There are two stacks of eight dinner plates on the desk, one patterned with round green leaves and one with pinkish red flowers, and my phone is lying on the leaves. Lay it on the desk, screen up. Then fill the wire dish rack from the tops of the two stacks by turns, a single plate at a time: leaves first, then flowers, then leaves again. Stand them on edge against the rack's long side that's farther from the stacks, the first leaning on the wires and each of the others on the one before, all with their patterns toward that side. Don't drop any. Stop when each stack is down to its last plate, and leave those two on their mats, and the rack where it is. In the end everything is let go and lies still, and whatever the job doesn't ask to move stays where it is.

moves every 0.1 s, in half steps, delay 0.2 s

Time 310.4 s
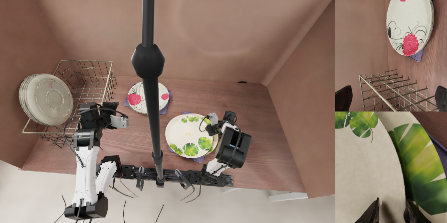C557 R574729371473584547592508539022 L447665361528554579489584446080

R493496489493498507521 L601568461491554495493
R496476498496498504512 L597572459490552495491
R497456510 L599572457490554495494
R522426520508496499500 L596574455490554495491
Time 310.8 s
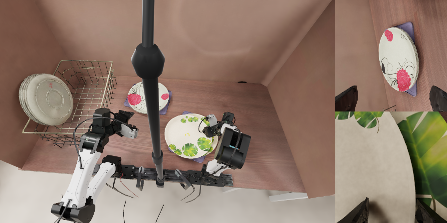C557 R572731368471585543592513538043 L464676355551555566475583450069

R545404528512496499500 L596574453490554495493
R578394537518496496490 L596578451488556497490
R594400540522494496490 L596582449486556499493
R610418534520490496481 L594586447486556499491
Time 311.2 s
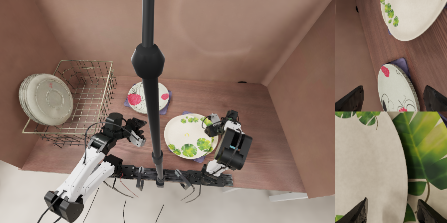C557 R576724366469587538592517535042 L479686350569553549465584458057

R615436530514488497486 L593586445486556501494
R577454527514486497494 L584594446488552501493
R534466525516486495500 L574602449488548503495
R504474520514488499500 L546600458488534505500
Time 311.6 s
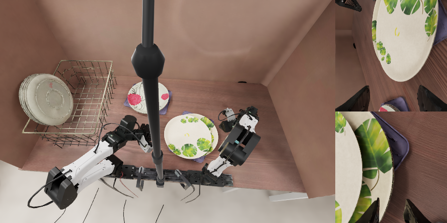C557 R594714369470586541593516533021 L495698344582552526457584467046

R497476516510492501500 L525588466490522505500
R497476516510494501500 L512568475492514505500
R499478516508496501500 L506558477493510507500
R501482514508498501500 L504540482494508505500
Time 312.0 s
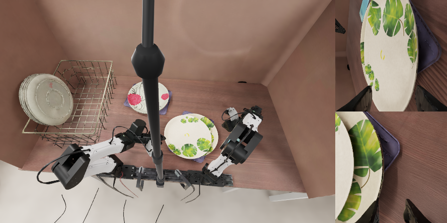C557 R597713369470586542592514538021 L503712341584552513453583472043

R501488510 L502526482494508505500
R498494504 L503518484494508505500
L503516486494508505500
L503516486494508505500
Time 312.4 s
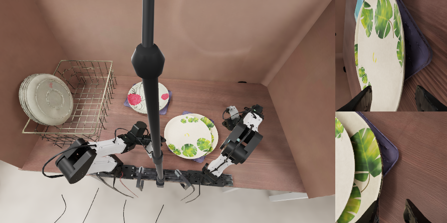C557 R597711371469584544591513539021 L503716341584553511452583471043

L503516486496506504500
L503510488498506502500
L503506492
L502504496
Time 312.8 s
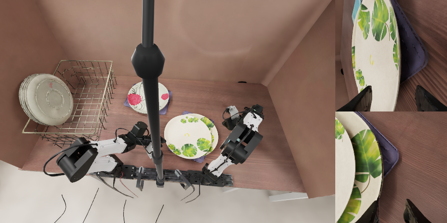C557 R596711372469584545591513539021 L503717339584554509451582471043

hold
hold
hold
L518510502
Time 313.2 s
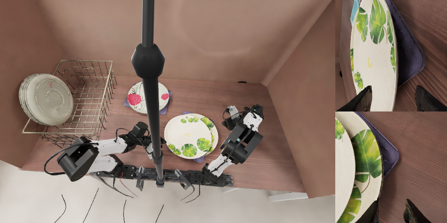C557 R596711372469584545591513539021 L503718339584554508450582471043

L539518505
L547528508
L550528518498492504500
L555522527500488502500
L559516533502486500500
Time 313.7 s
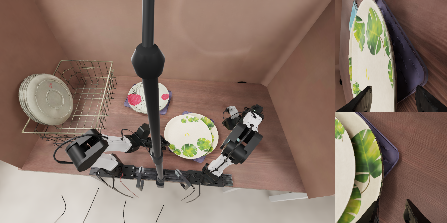C557 R597711372469584545591513539021 L509722336584554503449582474043

L541506532502486500500
L521500528500486500500
L510474527502488498460
L508458523504490498460
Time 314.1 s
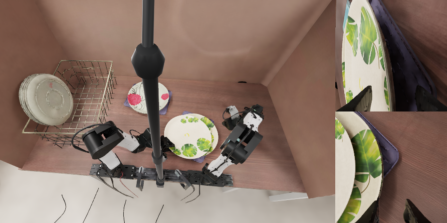C557 R597711372469584545591513539021 L516727337583555503448581474043

L510456523506492495482
L499482514500492500500
L501454514502492500500
L501420514502492500500
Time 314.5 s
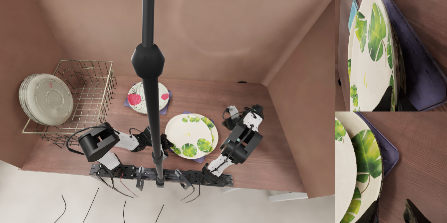C557 R597711372469584545591513539021 L517723339584554505449582473004

L506388518504492496497
L514372521507492491497
L521390528511494487497
L527406532516494482497
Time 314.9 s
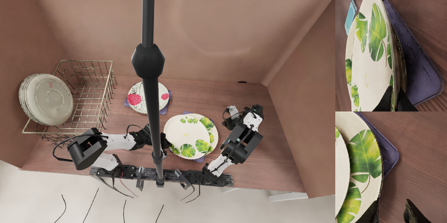C557 R597711372469584545591513539021 L514717337580560502443576469004

L525428530516496482497
L518440524513496485497
L518442522513496485497
L518442522513496485497
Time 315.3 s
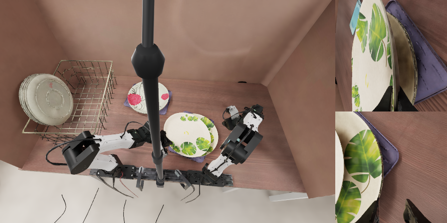C557 R597711372469584545591513539021 L515711337580560503444577468004

L518446520511496487497
L514462517509496491497
L507482509504498496497
L502496504
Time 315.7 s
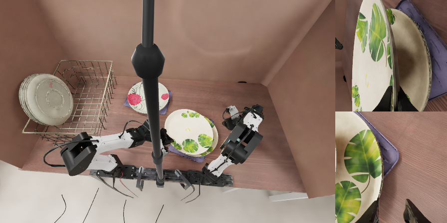C557 R597711372469584545591513539021 L517706339583556507448580471004

hold
hold
L483486510500492498497
L466474519500486498497
L437452534500472496497
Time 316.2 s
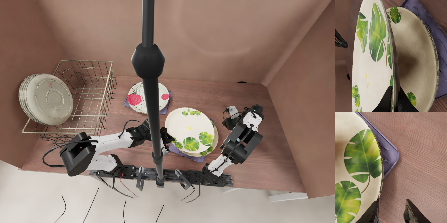C557 R597711372469584545591513539021 L517704340583555508449581472004

L414438550498462496497
L401428559497454494497
L399420563497452492497
L397416563499452492497
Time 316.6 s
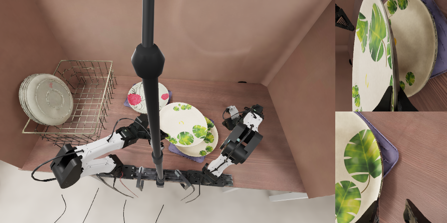C557 R597711372469584545591513539021 L506696344582554519455581463004

L397416561497452494497
L397418557497454492497
L398420553497456492497
L400420551497458492497
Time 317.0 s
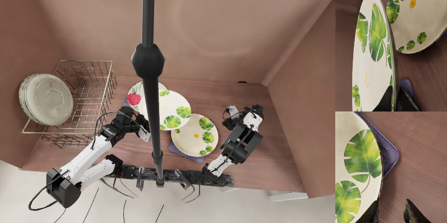C557 R597711372469584545591513539021 L488682355574552543470582451004

L402422549495460492497
L404422549495460490497
L404428551493460491497
L412442548493460491497
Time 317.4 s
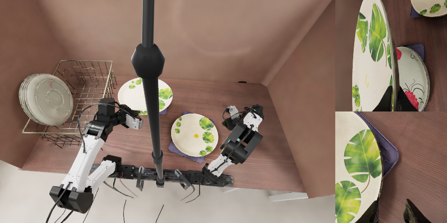C557 R597711372469584545591513539021 L469667365560550563489583445004

L418452546491460491497
R485500513502498498500 L427466539491458489497
R470498529 L427476537489452489497
R442496551506496495500 L427486535487448491497
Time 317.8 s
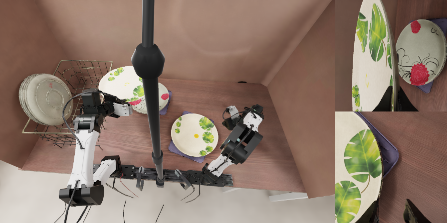C557 R597711372469584545591513539021 L454654373544548576506583445004

R416494568508496497500 L425492535487444491497
R398494575510498497500 L427500533487442491497
R390500572506500499500 L428506531487438491497
R389510566502502502500 L432510528487438493497
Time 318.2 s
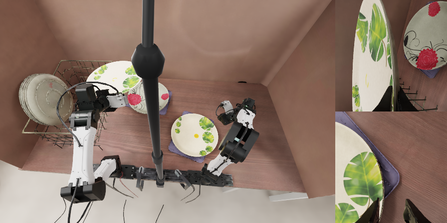C557 R589709383471582549590505544021 L444648377528547584522582447004

R393514566500504502500 L436510526489436493497
R398518569500506500500 L438512524489436493497
R401520577500506500500 L438514522491436493497
R403514585504504498500 L436516520489434493497
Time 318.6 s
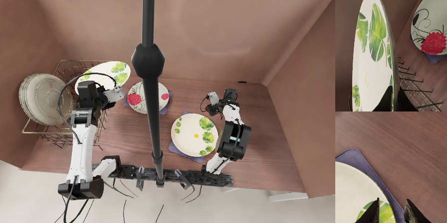C557 R570706397470578555588499548021 L437648381506550586541578452004

R406508591506504495500 L435518518489434493497
R406508591507504493500 L431518516489434491497
R406510591507504493500 L429520514487434491497
R406510591507504493500 L427520515487436487497
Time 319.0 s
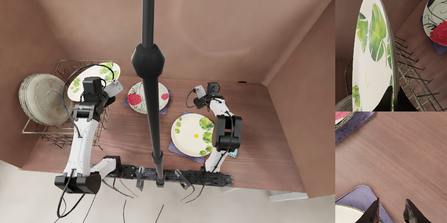C557 R553706412470576558586496550021 L430648384486554583557573463004

R406508593507502493500 L425520517486440483497
R406508593509502493500 L421522517486444477497
R404510593511502493500 L415524516484446473497
R406516589509502491500 L415528516483454467497
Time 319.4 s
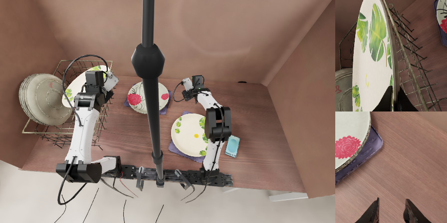C557 R536705428471573562585490552021 L422650387470561573572565475004

R407522587509500491500 L421530519484464461497
R417542578505502491500 L428534521484474455497
R424558569503502494500 L436536522486480451497
R441576554499502494500 L442538523486486451497
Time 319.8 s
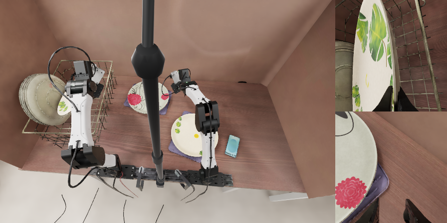C557 R519704443471569566583484553021 L409651389466572560587549490004

R451584541497504494500 L448538525486490451497
R462578529498504496500 L458536522488492455497
R468570525 L464534519490494461497
R472556519 L475532514491496467497
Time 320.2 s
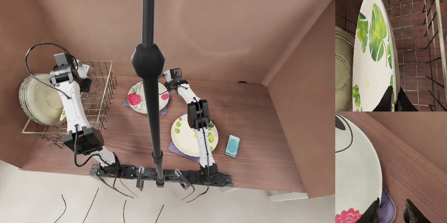C557 R509713453472568568583482553021 L397653392478582552596527498004

R477548514 L479528512492496473497
R481536508 L489528507492498481497
R486530503 L494528505493500487497
R488526501 L496528500491500491497
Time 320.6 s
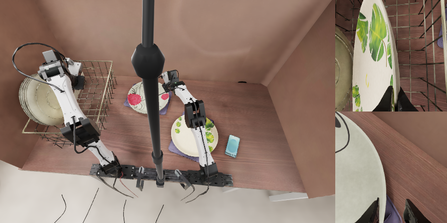C557 R507719456473568568584482552021 L393654394489585551599513500004

R488526499 L496528498491498493497
R488526499 L494532497489498493497
R488526499 L494534497489498493497
R490524497 L494532497489498493497
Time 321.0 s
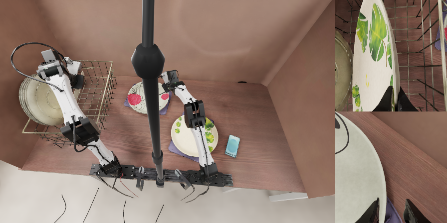C557 R506719456473568568584482551021 L393653395490585552599511500004

R494516499 L496526498491500495497
R500506500 L500518498494500497497
R502502502 L502508498
L502506498
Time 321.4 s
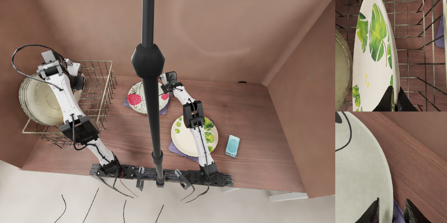C557 R505722456474569567583481552021 L392656395492587549600509501004

L502506498
L502504498
hold
hold
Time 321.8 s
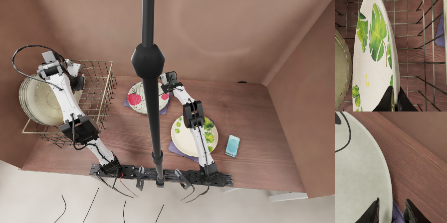C557 R505722456474569568584481552021 L392657394492588548600508500004

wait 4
L488508501502500498497
L478516502502500496497
L470522503501500494497
L466522507503502494497
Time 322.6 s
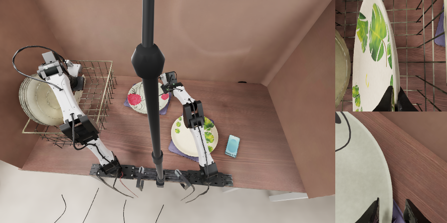C557 R505722456474569568584481552021 L392658394493588547600507501004

L473524508503504494497
L479524510503506494497
L489514509502506498497
L495506509504506500497
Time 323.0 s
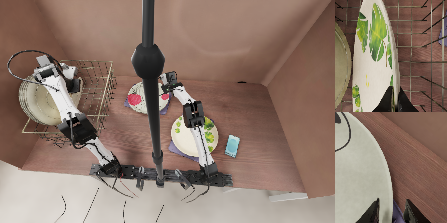C557 R505722456474569568584481552021 L387662393496588547600503503004

L493502509504506500514
L487500507504504500511
L470492507501506514517
L457486508499506528509
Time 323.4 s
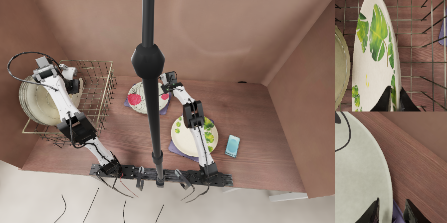C557 R505722456474569568584481552021 L386663394497588548600502502011

L443482509495508539515
L432480506492508547510
L426484507491508551515
L422486505489506553510
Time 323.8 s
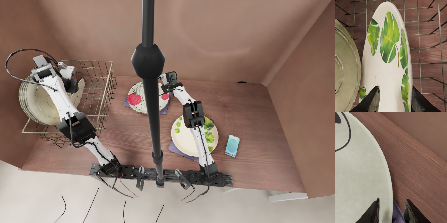C557 R505722456474569568584481552021 L382660395491587549599512498031

L420492501487506553515
L420494499485506554510
L419500497480504550515
L421506491478504548510
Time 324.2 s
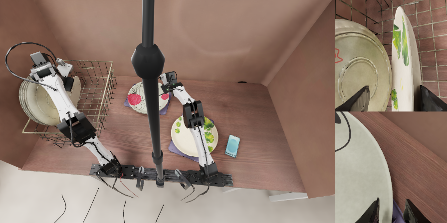C557 R505722456474569568584481552021 L372656397471581551593537494050

L421504491480502548515
L421510487478502546510
L426502483480502544515
L430496480480500544511
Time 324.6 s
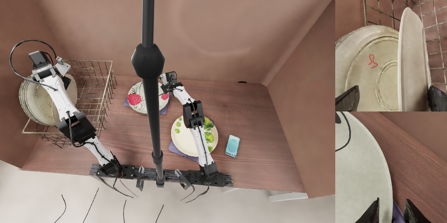C557 R505722456474569568584481552021 L361654400454573550581558489069

L436500478478500540513
L442492481481500540508
L460490483487500529500
L468492481486500525500
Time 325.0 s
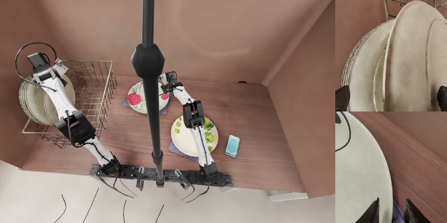C557 R505722456474569568584481552021 L351653400440563549566574484087

L468484483490500527500
L474484482492498523500
L478484480492498521500
L480480482494498523500
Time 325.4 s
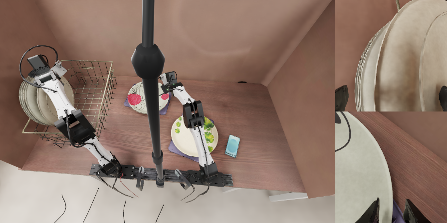C557 R505722456474569568584481552021 L345654401434558548555581480089

L480480480496498520500
L482482478496498518500
L480482480496498518500
L486482481497498516500
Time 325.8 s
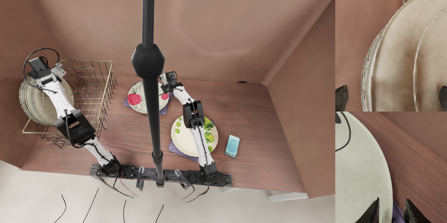C557 R505722456474569568584481552021 L342654401429552548548585477089

L488482481497496514500
L488482481497496514500
L490480481499496512500
L494482480499496508500
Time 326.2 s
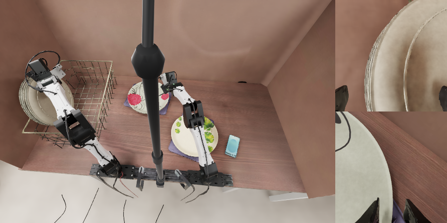C557 R505722456474569568584481552021 L340654401427548548542587476089

L498480480499496506500
L498478482501496506500
L498478482501494506500
L498478482503494506500
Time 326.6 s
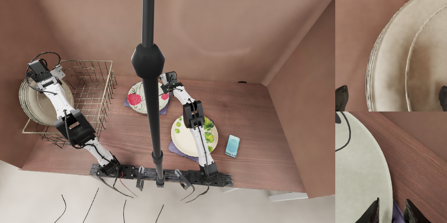C557 R505722456474569568584481552021 L339654401426547548540588474089

L499480484502496504500
L499488490
hold
L500504502
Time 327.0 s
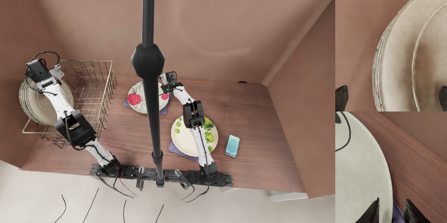C557 R505722456474569568584481552021 L339651399424545547538589476089

L500504502
L500504502
L500504502
L500504502
L500504502
L500504502
L500504502
L500504502
R500514500 L517502492
R500530500 L533500483
R500538498 L570494472500508500500
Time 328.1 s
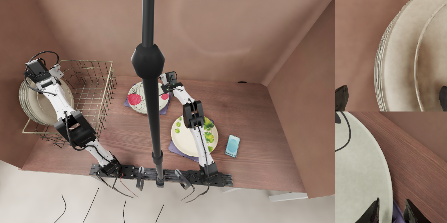C557 R505722456474569568584481552021 L339651399424545546538589476089

R503548492494500499500 L599478465502514502500
R505554490492500497500 L623470481504532504500
R503550490494500497500 L626474497502544502500
R503538490 L625490511500554498500
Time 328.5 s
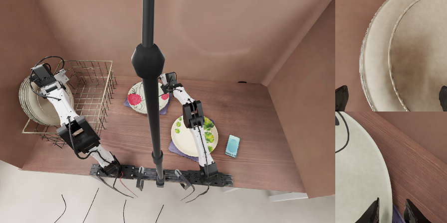C557 R504724457473568569584481551021 L349653392426548548539588473089

R503530492 L628506521496560496500
R495528486 L635512522495564494500
R486532483 L637508522495566494500
R480532476496500500500 L638504520498566496500
